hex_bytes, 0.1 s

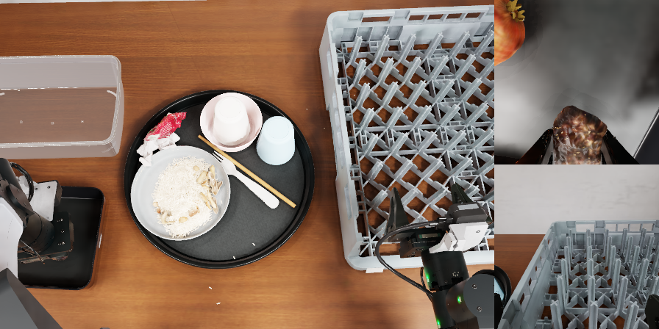R 274 706 226, -9 6 99, 100 3 9, 94. L -333 847 174, -1 100 1, 98 1 18, 29. Camera 888, 0 93 36, 100 0 0

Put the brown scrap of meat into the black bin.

8008008008008008000007FF8008238047F7802BB7
